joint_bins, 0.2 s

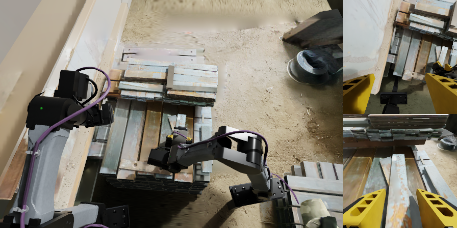R joints 66 118 63 -29 59 82, 271 -44 26, 81 -29 -51, -33 -94 1, 57. L joints -16 79 97 -83 -8 -14, 278 254 294, 45 1 -89, 1 -100 -1, 93. Camera -96 56 889, 50 -8 -86, -17 -99 0

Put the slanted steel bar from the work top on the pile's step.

125 127 125 137 124 119 158 128 128 128 128 128 128 255
